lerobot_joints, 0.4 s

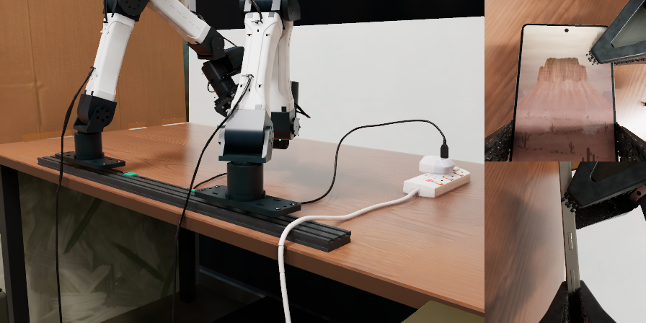R joints 29 120 36 75 -27 -87, 373 25 94, 58 80 -15, 13 9 99, 9. L joints -10 108 74 -40 35 50, 375 97 98, 13 -60 -79, -91 -38 14, 78. Camera -659 -873 286, 71 68 -20, 69 -72 0
{"right_j1.pos": 28.6, "right_j2.pos": 119.8, "right_j3.pos": 36.3, "right_j4.pos": 75.3, "right_j5.pos": -26.8, "right_j6.pos": -87.3, "right_grip.pos": 8, "left_j1.pos": -10.4, "left_j2.pos": 108.3, "left_j3.pos": 73.5, "left_j4.pos": -39.9, "left_j5.pos": 35.0, "left_j6.pos": 49.7, "left_grip.pos": 76}

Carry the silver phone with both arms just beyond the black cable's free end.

{"right_j1.pos": 22.5, "right_j2.pos": 114.9, "right_j3.pos": 28.5, "right_j4.pos": 75.8, "right_j5.pos": -25.8, "right_j6.pos": -92.4, "right_grip.pos": 0, "left_j1.pos": -17.3, "left_j2.pos": 111.7, "left_j3.pos": 75.9, "left_j4.pos": -34.8, "left_j5.pos": 36.8, "left_j6.pos": 47.6, "left_grip.pos": 54}
